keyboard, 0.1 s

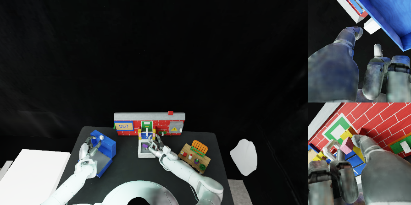R 27 1025 618, -12 -41 91, 99 -7 10, 26, tips -51 -74 198, -48 -108 197, -26 -72 102, -8 -80 92, 10 -88 83. L -366 973 542, 49 28 83, -86 0 51, 36, tips -47 75 194, -46 119 194, -23 77 100, -6 82 91, 13 89 80. Camera 1183, 2 73 68, 100 -3 0

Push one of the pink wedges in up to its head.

R> d1 f4 s12 z2 L> z2
